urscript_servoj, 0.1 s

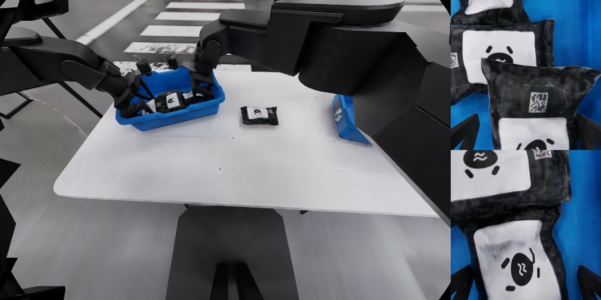R joints -85 -4 94 -41 -74 54 49, 640 138 24, -2 42 -91, 98 20 7, 92. L joints 94 -63 -106 93 79 -38 -45, 547 268 41, 18 -44 -88, -94 -34 -2, 87. Torso joints 171. Base. Camera 216 28 331, 50 0 -87, 0 -100 0
servoj([-1.4877, -0.0762, 1.6444, -0.7166, -1.2948, 0.9499, 0.8572]) # right
rq_move(20) # right
servoj([1.6353, -1.0928, -1.8430, 1.6289, 1.3820, -0.6703, -0.7843]) # left
rq_move(33) # left
set_torso([0.171])
set_base([0.000, 0.000, 0.0000])

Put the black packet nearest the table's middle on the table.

servoj([-1.4868, -0.0765, 1.6441, -0.7186, -1.2953, 0.9482, 0.8567]) # right
servoj([1.6101, -1.0895, -1.8317, 1.6304, 1.3773, -0.6767, -0.7848]) # left
rq_move(30) # left
set_base([0.000, 0.000, -0.0001])
